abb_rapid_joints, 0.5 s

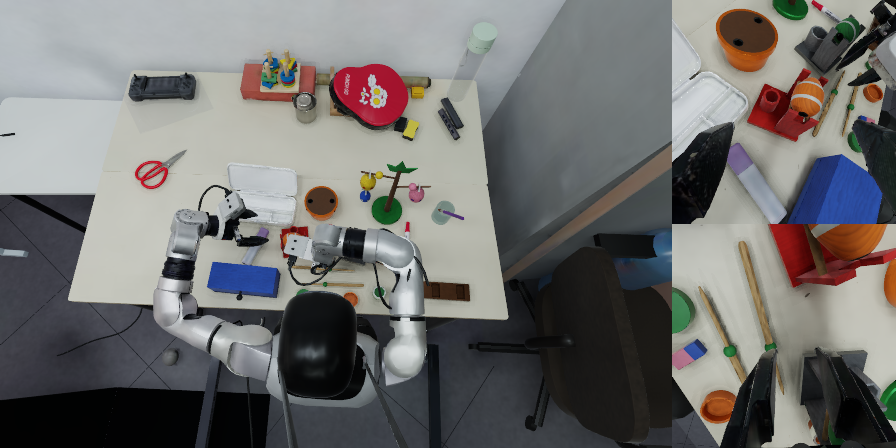R joints -109 -18 84 8 111 74 -21, 253 36 79, 19 10 -98, 97 -20 16, 27. L joints -44 78 -20 10 -47 42 -77, 298 195 150, 22 -79 -57, -85 -44 29, 83. Camera -5 -18 1004, 35 2 -94, 6 -100 0
T_ROB_R: MoveAbsJ [-109.0,-18.4,83.7,7.9,111.3,73.8,-20.7], vmax, fine, tool0;
T_ROB_R: g_MoveTo 27.3;
T_ROB_L: MoveAbsJ [-43.6,77.7,-20.0,10.1,-47.2,42.3,-76.9], vmax, fine, tool0;
T_ROB_L: g_MoveTo 82.6;

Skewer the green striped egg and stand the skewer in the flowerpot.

T_ROB_R: MoveAbsJ [-112.1,-5.6,87.9,14.7,102.2,85.4,-3.0], vmax, fine, tool0;
T_ROB_R: g_MoveTo 26.3;
T_ROB_L: MoveAbsJ [-43.3,78.2,-20.2,9.6,-48.1,42.3,-76.2], vmax, fine, tool0;
